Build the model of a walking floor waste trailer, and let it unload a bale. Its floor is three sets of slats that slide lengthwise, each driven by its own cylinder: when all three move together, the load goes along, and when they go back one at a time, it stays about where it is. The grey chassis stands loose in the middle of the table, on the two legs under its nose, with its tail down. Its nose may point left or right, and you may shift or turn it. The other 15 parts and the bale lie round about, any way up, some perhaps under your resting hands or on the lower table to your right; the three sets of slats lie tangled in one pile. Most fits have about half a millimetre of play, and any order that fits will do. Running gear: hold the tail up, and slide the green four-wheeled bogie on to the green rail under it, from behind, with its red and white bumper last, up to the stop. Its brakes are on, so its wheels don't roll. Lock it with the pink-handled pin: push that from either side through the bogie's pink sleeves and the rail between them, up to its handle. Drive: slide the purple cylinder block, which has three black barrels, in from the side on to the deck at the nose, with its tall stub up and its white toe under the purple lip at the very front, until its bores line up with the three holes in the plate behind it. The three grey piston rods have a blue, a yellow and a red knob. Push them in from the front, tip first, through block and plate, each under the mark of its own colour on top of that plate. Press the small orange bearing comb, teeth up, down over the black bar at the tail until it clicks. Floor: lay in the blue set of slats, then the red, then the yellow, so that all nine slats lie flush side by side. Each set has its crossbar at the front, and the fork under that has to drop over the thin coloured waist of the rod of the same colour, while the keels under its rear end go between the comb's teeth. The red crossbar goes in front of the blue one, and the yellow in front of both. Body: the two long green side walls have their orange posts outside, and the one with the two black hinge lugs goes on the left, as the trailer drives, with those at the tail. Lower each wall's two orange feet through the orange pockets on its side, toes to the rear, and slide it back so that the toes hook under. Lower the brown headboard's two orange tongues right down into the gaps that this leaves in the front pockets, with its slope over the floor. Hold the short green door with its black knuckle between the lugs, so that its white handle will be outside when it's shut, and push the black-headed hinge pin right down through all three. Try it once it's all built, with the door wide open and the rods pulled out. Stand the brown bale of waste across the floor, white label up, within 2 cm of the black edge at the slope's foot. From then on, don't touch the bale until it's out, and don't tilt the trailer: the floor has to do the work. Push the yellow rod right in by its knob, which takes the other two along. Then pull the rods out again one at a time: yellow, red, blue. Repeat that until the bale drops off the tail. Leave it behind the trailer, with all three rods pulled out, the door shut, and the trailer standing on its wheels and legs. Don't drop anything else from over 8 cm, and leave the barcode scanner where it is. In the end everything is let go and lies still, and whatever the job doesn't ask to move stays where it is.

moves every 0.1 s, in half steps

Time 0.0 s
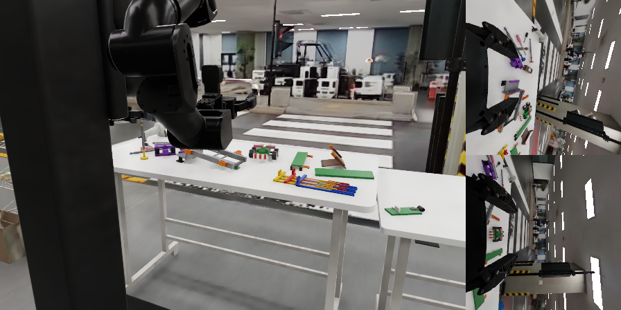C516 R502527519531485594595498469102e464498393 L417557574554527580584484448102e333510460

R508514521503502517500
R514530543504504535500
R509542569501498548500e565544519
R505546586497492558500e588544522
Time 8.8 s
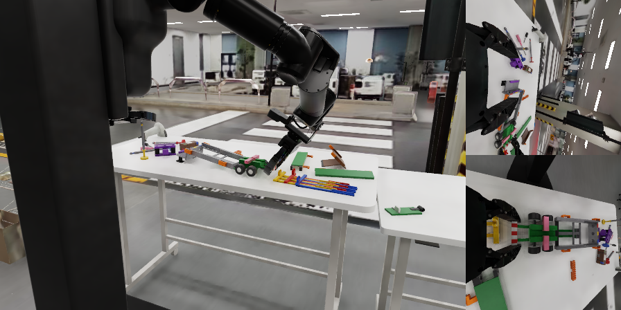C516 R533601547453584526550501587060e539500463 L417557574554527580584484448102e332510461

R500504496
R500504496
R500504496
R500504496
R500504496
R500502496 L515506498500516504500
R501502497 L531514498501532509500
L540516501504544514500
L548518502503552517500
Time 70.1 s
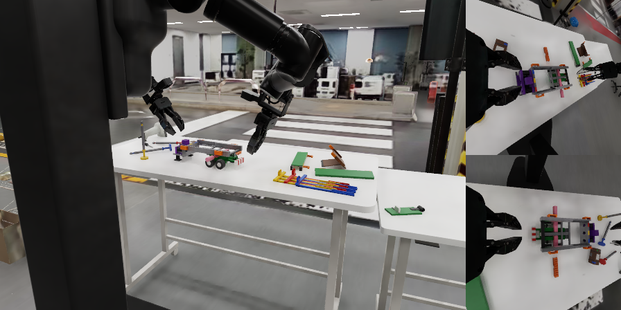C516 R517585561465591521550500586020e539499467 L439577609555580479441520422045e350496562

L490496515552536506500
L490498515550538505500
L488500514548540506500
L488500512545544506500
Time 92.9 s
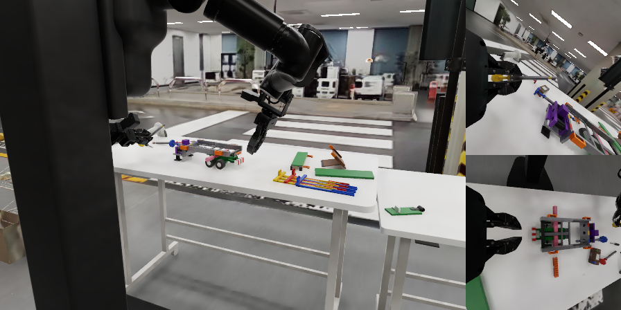C516 R517585561465591521550500586020e539499467 L406584617551527582537579451011e325516516

L520520525515516556490
L522520522515516556490
L524520521514516555490
L529522513512514547490
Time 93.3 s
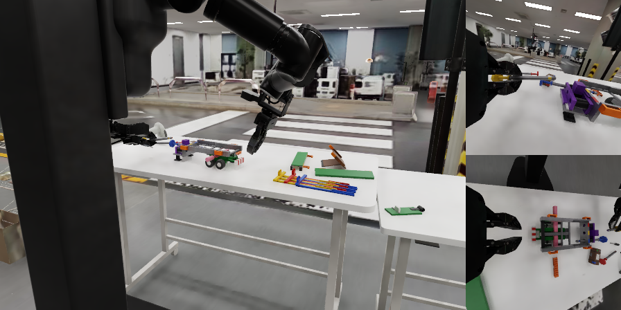C516 R517585561465591521550500586020e539499467 L409589621547538579496591458011e328516522

L530520508510512540490
L535522496505508525490
L537522492503504512490
L524516493
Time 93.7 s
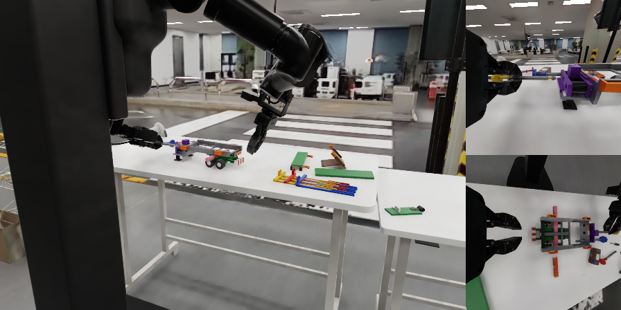C516 R517585561465591521550500586020e539499467 L416592621545542579480591463011e333519525

L508506498
L497502502
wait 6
L503500498
L508500498
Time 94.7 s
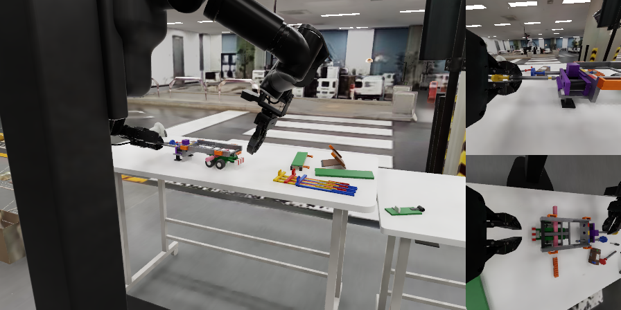C516 R517585561465591521550500586020e539499467 L417593621544543579479590463011e334519525

L511498496499502498490
L513498495
L513498495
L515498493
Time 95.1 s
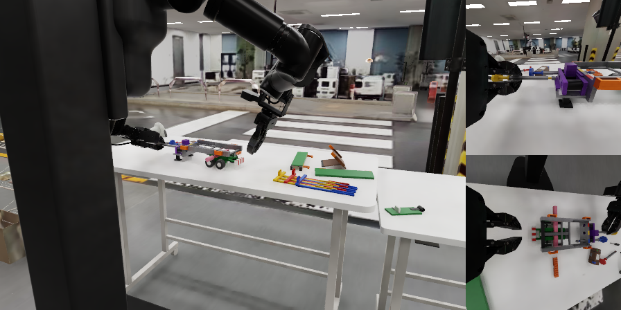C516 R517585561465591521550500586020e539499467 L418593620545543578479590463011e334520525

L516498492
L514498492
L514498492
L516498492
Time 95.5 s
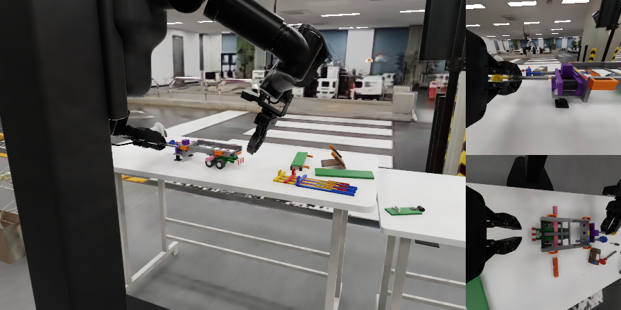C516 R517585561465591521550500586020e539499467 L420593619545543579479590463011e335520525

L515498491
L516498492
L515498491
L517498490
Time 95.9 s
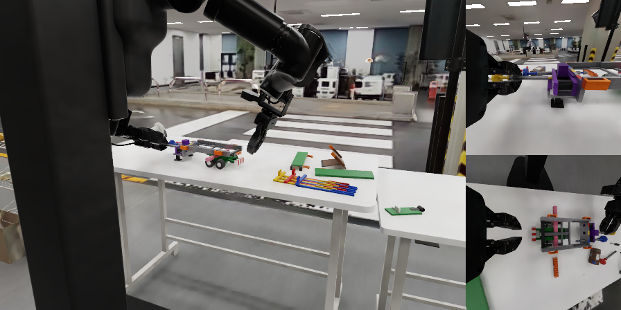C516 R517585561465591521550500586020e539499467 L422593618545543579479590463011e336521524

L512498493
L509500495
L505498497
L505498497
L506498499
L506498499
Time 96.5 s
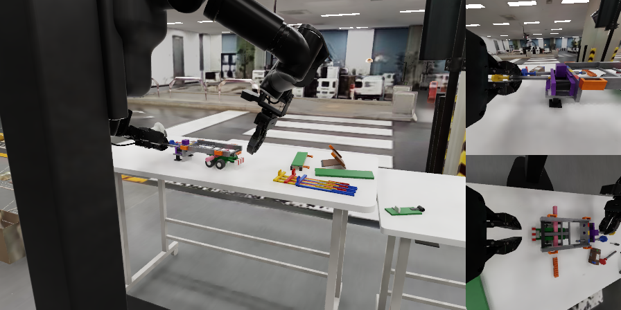C516 R517585561465591521550500586020e539499467 L423593617545543578479590463011e336521524

L503498498
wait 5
L506500499
L511500496
L511500496
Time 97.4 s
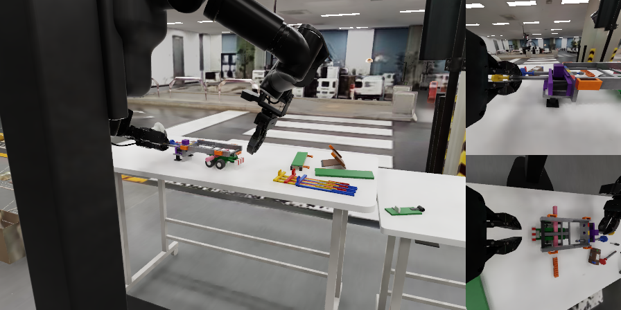C516 R517585561465591521550500586020e539499467 L424593616545543578479590463011e337522524

L511500496
L513500495
L515500493
L513500495
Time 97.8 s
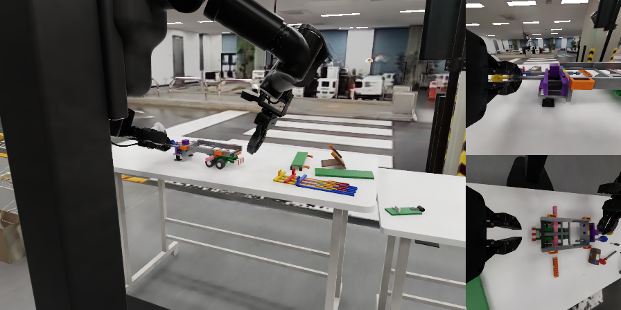C516 R517585561465591521550500586020e539499467 L426593615545543578479590463011e338523524

L511500496
L511500496
L510500497
L510500497
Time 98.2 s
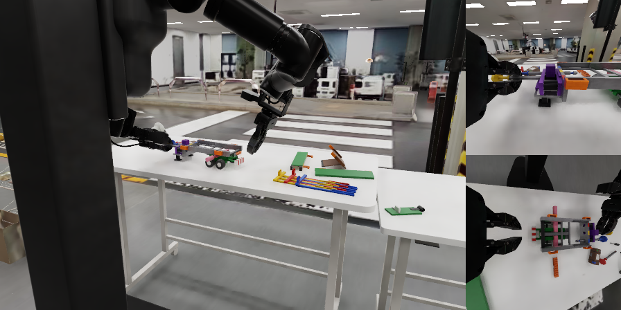C516 R517585561465591521550500586020e539499467 L428593614545543578479590463011e339523523

L510500497
L510500497
L510500497
L511500496
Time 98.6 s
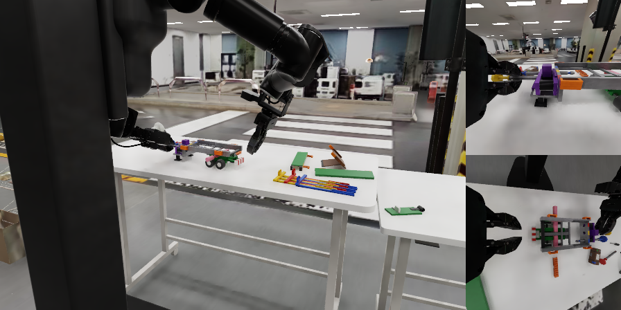C516 R517585561465591521550500586020e539499467 L430593613545543578480590463011e341524523

L511500496
L513500495
L512500493
L510500494
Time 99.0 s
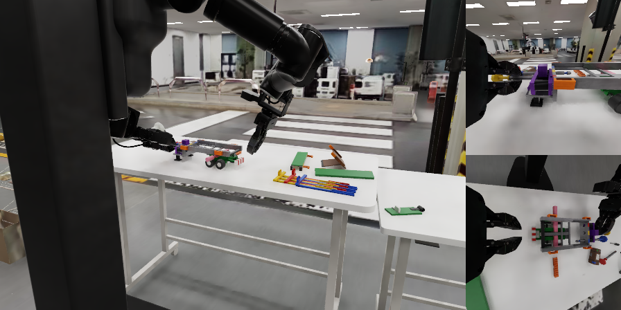C516 R517585561465591521550500586020e539499467 L432593612545543578480590463011e342525522

L510500497
L510500497
L510500497
L508500498
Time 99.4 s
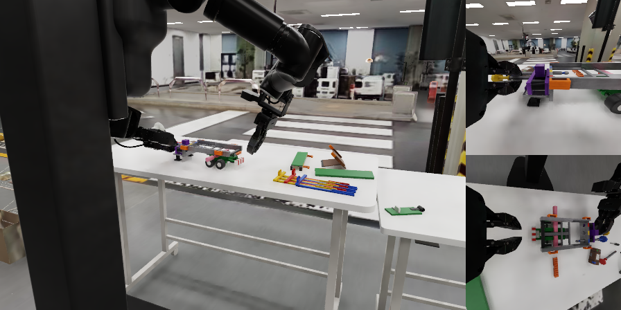C516 R517585561465591521550500586020e539499467 L434593611545543578480590463011e343525522

L508500498
L510500497
L513500495
L511500496
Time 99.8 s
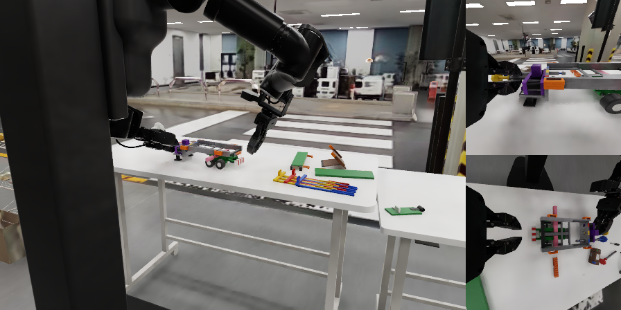C516 R517585561465591521550500586020e539499467 L436593610545543578480590462011e344526522

L508500498
L506500499
L504500500
hold
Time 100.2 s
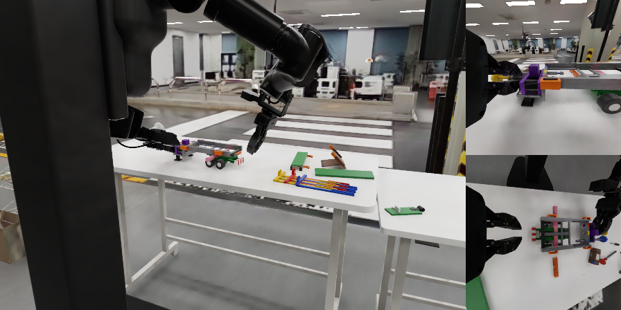C516 R517585561465591521550500586020e539499467 L437593609545543578480590462011e345526522

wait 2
L500500500500500500521
L500500500500500500521
L500500500500500500519
L500502500500500500508
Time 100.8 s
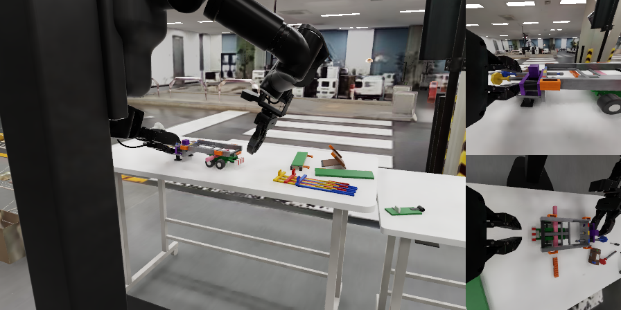C516 R517585561465591521550500586020e539499467 L437593610546542578480591463029e345526522

hold
hold
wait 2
L488482479
L476464461
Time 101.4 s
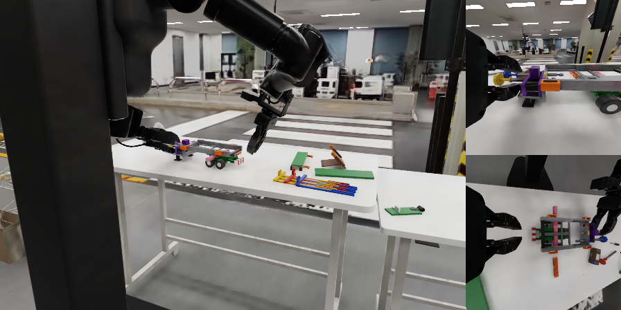C516 R517585561465591521550500586020e539499467 L435590608545542579479591463031e342525522

L475440473503508512500
L480422498503514524500
L489422537509522539500
L501438556513530548500
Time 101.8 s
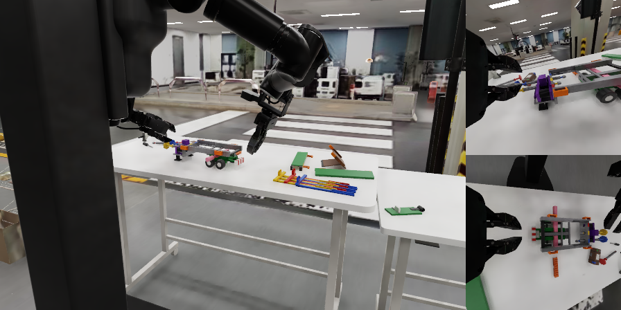C516 R517585561465591521550500586020e539499467 L431578609544550574455584470031e334517529

L502458569513532553500
L502466573513532553500
L501482579514532555500
L498490583515532556500
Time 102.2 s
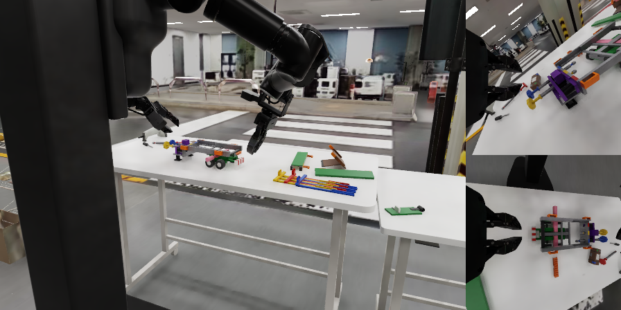C516 R517585561465591521550500586020e539499467 L432574623540560569422562492031e335508544

L498504585512532556500
L497510588512530556500
L500526589514528555500
L503538587513528553500
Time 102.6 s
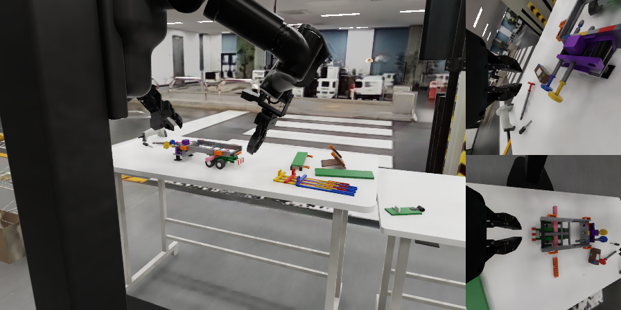C516 R517585561465591521550500586020e539499467 L433578639530568567405526516031e345502556

L500552574510522543500
L499552568508516533500
L497552549502508520500
L497544537500500507500
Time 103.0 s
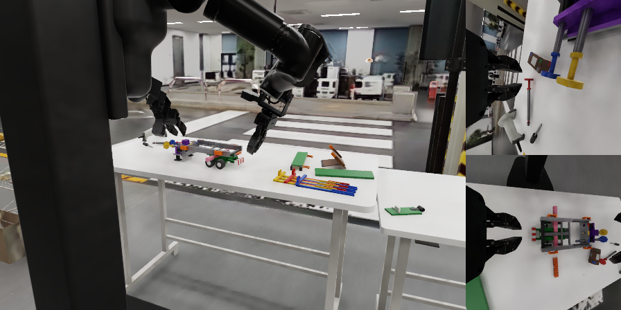C516 R517585561465591521550500586020e539499467 L435588650524571566404508527031e359502561

L494524522
L495508508
L498498504
hold
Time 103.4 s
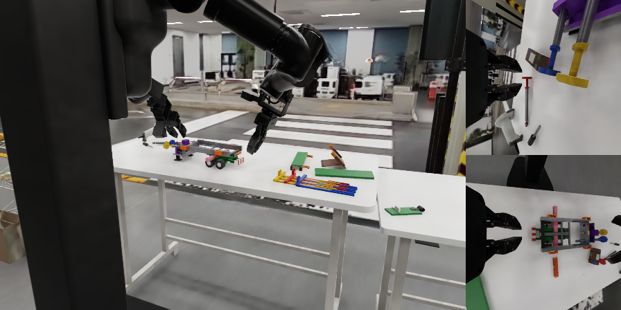C516 R517585561465591521550500586020e539499467 L434590652523571566404507526031e363503561

hold
L503516505
L506532510502502499500
L507540515
L500542519
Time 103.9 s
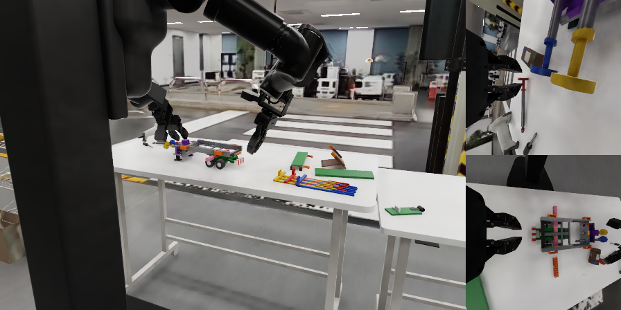C516 R517585561465591521550500586020e539499467 L436596654525571566404508527031e368504561

L499530517
L499518514
L496508509501498502469
L498502504500500500469
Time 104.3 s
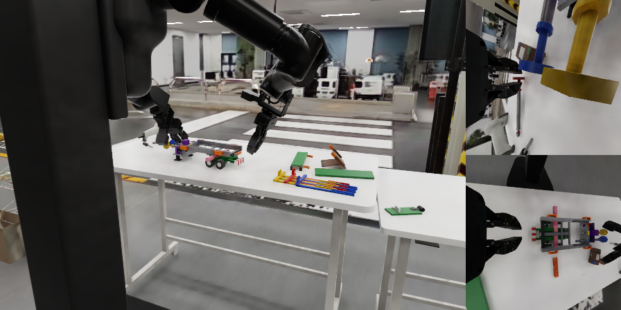C516 R517585561465591521550500586020e539499467 L436599656524571567404507527015e375505560

L498500501500500500477
L498500501500500500493
L497500499500500500492
L497500499500500500492
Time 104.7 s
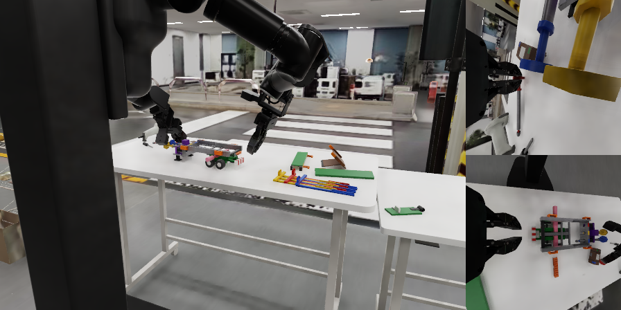C516 R517585561465591521550500586020e539499467 L436599657524571567404508527008e374505560

L499496498
L502490499
L502472499
L501454502
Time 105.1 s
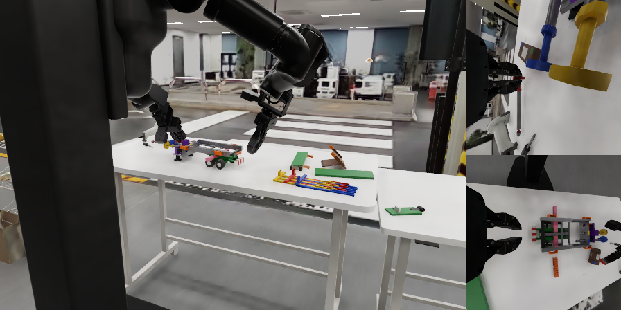C516 R517585561465591521550500586020e539499467 L435596656523571566404507527008e371504561

L507444503
L509446499
L509466499
L505486501
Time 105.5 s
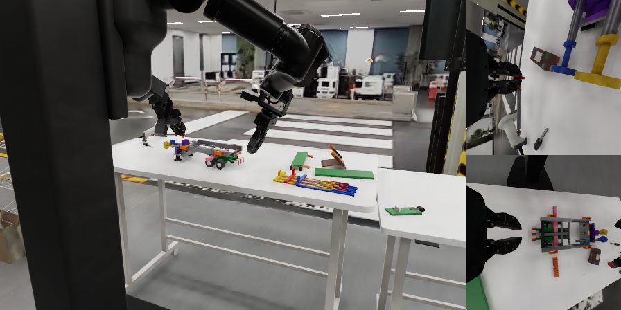C516 R517585561465591521550500586020e539499467 L435588657524571567404507527008e366501563

L503498498
hold
hold
hold
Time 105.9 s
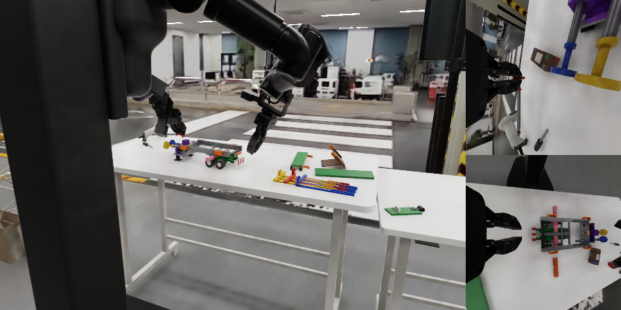C516 R517585561465591521550500586020e539499467 L436588656524570567404507527008e365501563

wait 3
L490472495498498501492
L481446488497496499492
L487434475486484480492
L499442456474472464492
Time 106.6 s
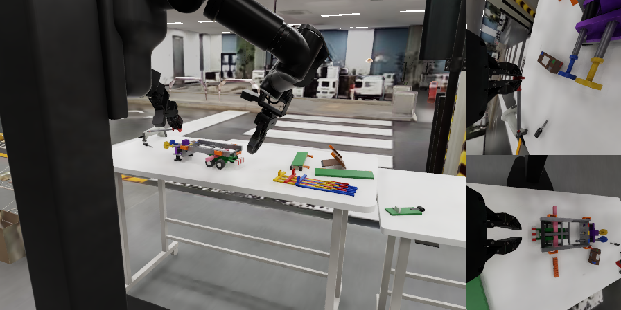C516 R517585561465591521550500586020e539499467 L432580654523573564403513520008e357498563

L496458451469464460492
L491468454467460461492
L482476457467458461492
L474480460468458463492
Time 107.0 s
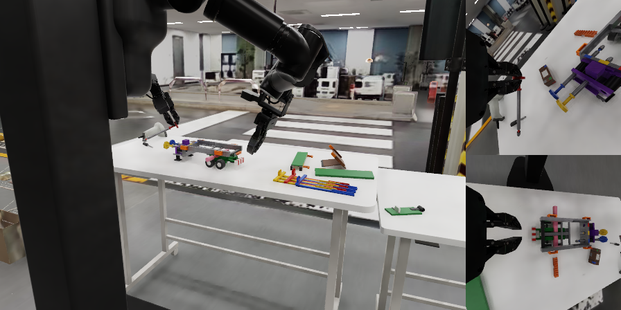C516 R517585561465591521550500586020e539499467 L429573643529581552412543481008e346501558

L463488462467456464492
L460492464468456466492
L448496468468454466492
L444498468468454466492
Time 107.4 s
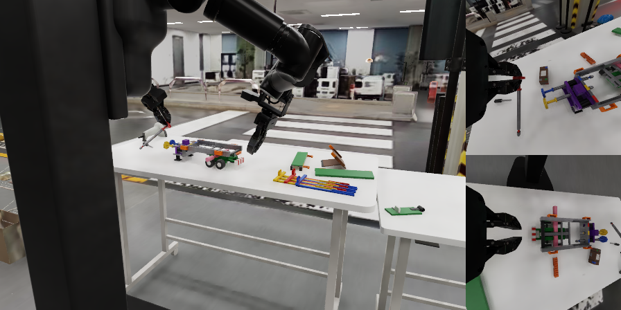C516 R517585561465591521550500586020e539499467 L422572636534584542433553448008e338503552

L431502471469452467492
L427504471469452467492
L418508472469452467492
L412510473470452469492
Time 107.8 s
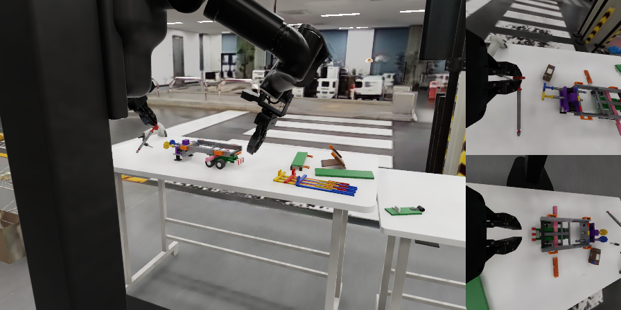C516 R517585561465591521550500586020e539499467 L405573629542584534474547416008e326502541

L401514475472450468492
L392518476474450469492
L383522477475450470492
L380526479476452472492e461496430
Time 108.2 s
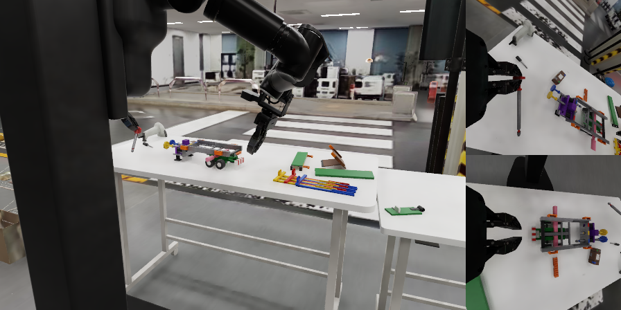C516 R517585561465591521550500586020e539499467 L385576624550580534515531406008e315499530

L377530481481454472492e470506427
L378534480483454471492
L380540483486458473492
L384546485488460477492
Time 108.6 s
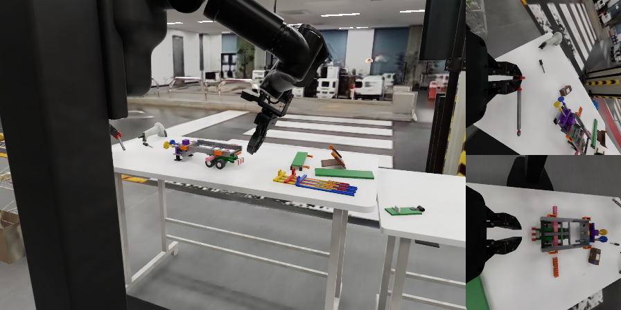C516 R517585561465591521550500586020e539499467 L363582620555573541547514413008e312502517

L407556485492470484492
L431562486496482489492
L462560490497492495492
L478558494
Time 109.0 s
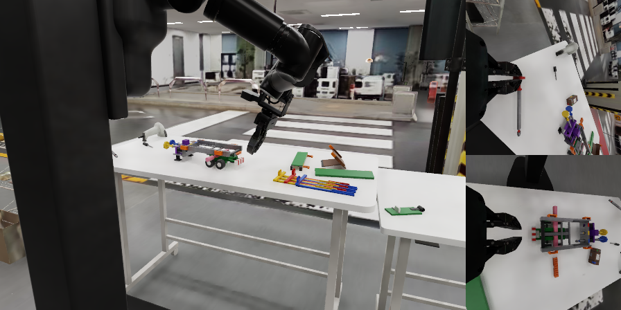C516 R517585561465591521550500586020e539499467 L351593618555570545557508418008e314506513

L495532499
L496514498
hold
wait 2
L500506500
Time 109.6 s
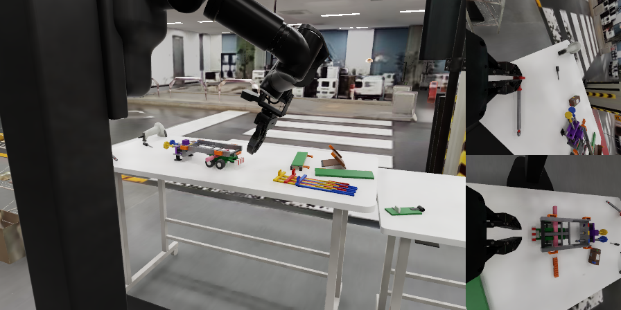C516 R517585561465591521550500586020e539499467 L351596618555571545557508418008e316508514

L500510500
L502512499
L502512499
L502508499
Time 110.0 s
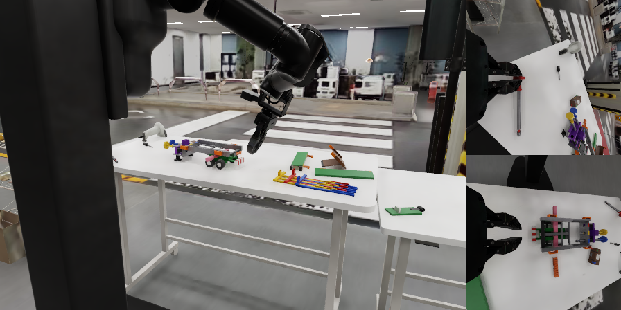C516 R517585561465591521550500586020e539499467 L351598618555571545557508419008e317509515

L499504498
hold
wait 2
L500500500500500500522
L500500500500500500521
